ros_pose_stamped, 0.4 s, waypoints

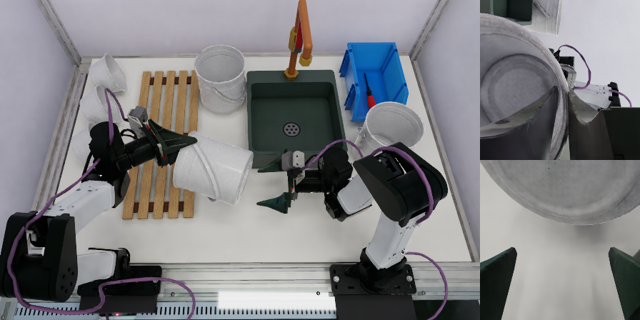R 221 -44 85, 5 100 -8, 100 -4 7, 86. L 283 127 212, 54 -84 -12, 11 -7 99, 7. Camera -171 1 943, 48 1 -88, 0 -100 -1
right_pose: {position: {x: 0.2212, y: -0.0437, z: 0.0854}, orientation: {x: -0.515, y: -0.526, z: -0.505, w: 0.450}}
right_gripper: {position: 0.0860}
left_pose: {position: {x: 0.2831, y: 0.1269, z: 0.2123}, orientation: {x: 0.711, y: 0.232, z: 0.168, w: 0.642}}
left_gripper: {position: 0.0069}

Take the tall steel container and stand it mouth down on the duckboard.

right_pose: {position: {x: 0.2397, y: 0.0027, z: 0.0603}, orientation: {x: -0.550, y: -0.491, z: -0.501, w: 0.453}}
right_gripper: {position: 0.0871}
left_pose: {position: {x: 0.2940, y: 0.1682, z: 0.1856}, orientation: {x: 0.646, y: 0.380, z: 0.066, w: 0.658}}
left_gripper: {position: 0.0000}
